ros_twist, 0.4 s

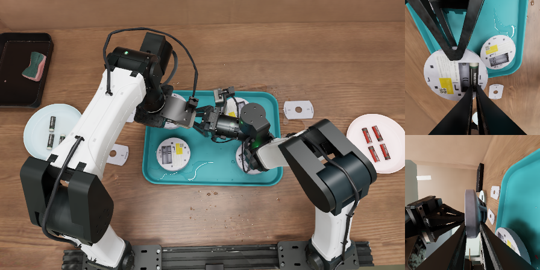R 354 77 128, 29 96 -7, 6 -9 -99, 23. L 345 141 150, 4 -4 -100, -96 27 -5, 7. Camera 63 35 809, 33 0 -94, -3 -100 -1

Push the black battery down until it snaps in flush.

right_twist: {linear: {x: 0.001, y: -0.001, z: -0.003}, angular: {x: -0.01, y: 0.01, z: 0.00}}
right_gripper: {position: 0.000}
left_twist: {linear: {x: 0.016, y: -0.015, z: 0.106}, angular: {x: -0.10, y: -0.33, z: 0.00}}
left_gripper: {position: 0.007}
